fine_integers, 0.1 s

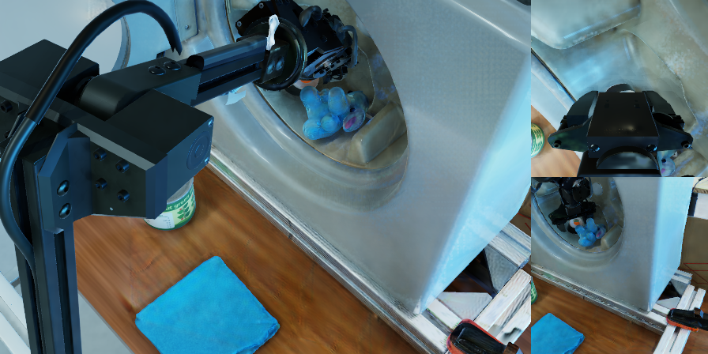R 377 159 143, 41 44 -80, 81 -58 9, 47. Camera 13 -178 643, 40 43 -81, 73 -68 0
37703,15855,14261,-24734,-13139,-8809,4655

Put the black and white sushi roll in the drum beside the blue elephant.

37660,15919,14507,-24688,-13097,-8860,4940
